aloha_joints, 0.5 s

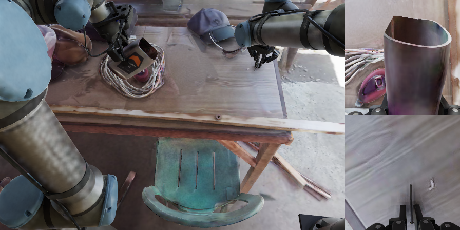R joints -66 -128 -87 -55 88 -128, 680 -241 16, 0 -1 -100, 47 88 -1, 13. L joints -81 -97 -108 -66 75 98, 521 262 174, 0 -28 -96, -100 -1 0, 57. Camera -111 -5 764, 56 11 -82, 11 -99 -6
[-1.419, -1.687, -1.890, -1.159, 1.317, 1.710, 0.65, -1.157, -2.238, -1.524, -0.954, 1.541, -2.242, 0.15]

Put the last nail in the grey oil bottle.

[-1.419, -1.687, -1.890, -1.159, 1.317, 1.710, 0.19, -1.156, -2.243, -1.525, -0.949, 1.540, -2.242, 0.15]
